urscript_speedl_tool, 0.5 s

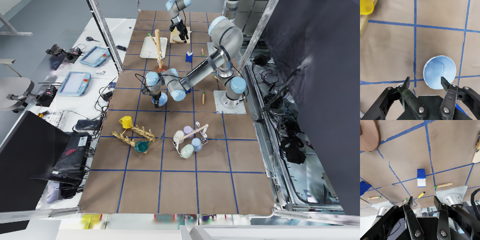R 84 799 1316, 48 86 -15, 30 0 95, 64. L -148 918 680, 0 99 16, -2 -16 99, 88. Camera 1015, 2 87 49, 100 -3 0

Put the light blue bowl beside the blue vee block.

speedl(in_tool([0.000, 0.000, 0.000, 0.00, 0.00, 0.00]), a=5) # right
rq_move(69) # right
speedl(in_tool([0.001, 0.001, 0.002, 0.00, 0.00, 0.00]), a=5) # left
rq_move(12) # left
